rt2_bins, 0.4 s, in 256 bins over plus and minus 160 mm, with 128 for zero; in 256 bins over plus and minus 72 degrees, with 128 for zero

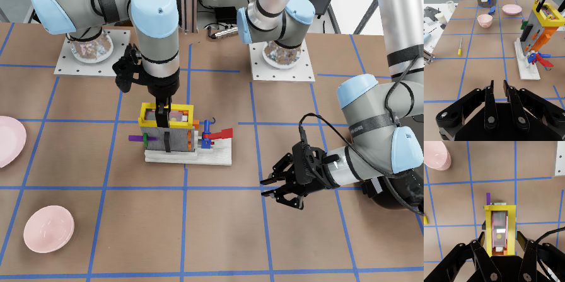R 417 -53 211, 0 -1 -100, -100 4 0, 78. L 611 203 171, -2 -64 -77, -100 4 0, 27. Camera 826 17 823, -47 7 -88, 2 100 7

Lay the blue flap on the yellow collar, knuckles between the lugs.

0 149 56 126 129 131 126 57 128 128 128 128 128 128 174
